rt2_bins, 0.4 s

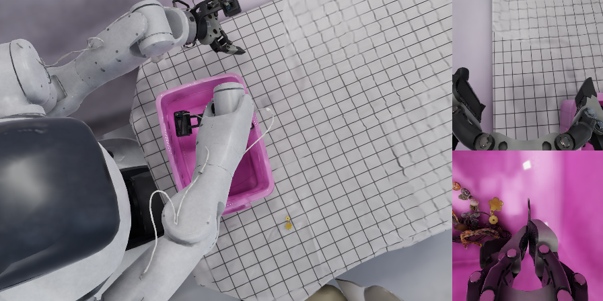R 341 167 48, -18 12 -98, 16 98 9, 0. L 458 335 245, 81 4 -59, 5 -100 0, 121. Camera 294 -64 1237, 5 11 -99, 96 -29 2

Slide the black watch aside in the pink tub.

0 128 128 123 128 127 128 217 128 128 128 128 128 128 0
